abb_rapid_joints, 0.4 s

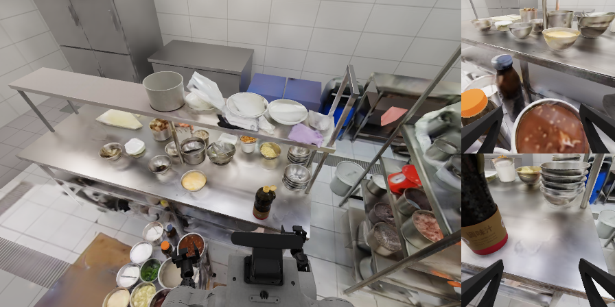R joints 30 -2 -2 127 -5 -26 0, 456 -233 118, 95 1 -32, 0 -100 -3, 89. L joints -49 0 9 -131 9 6 -11, 325 337 102, 92 30 -24, 30 -95 -1, 89. Camera -53 79 1251, 68 4 -73, 6 -100 1
T_ROB_R: MoveAbsJ [29.7,-2.4,-1.6,126.6,-4.6,-25.7,-0.2], vmax, fine, tool0;
T_ROB_R: g_MoveTo 89.2;
T_ROB_L: MoveAbsJ [-49.4,0.0,8.9,-130.9,9.3,6.0,-11.0], vmax, fine, tool0;
T_ROB_L: g_MoveTo 89.2;

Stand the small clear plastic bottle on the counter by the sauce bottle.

T_ROB_L: MoveAbsJ [-54.4,-0.7,10.6,-128.2,12.1,-3.7,-14.7], vmax, fine, tool0;
T_ROB_L: g_MoveTo 89.1;
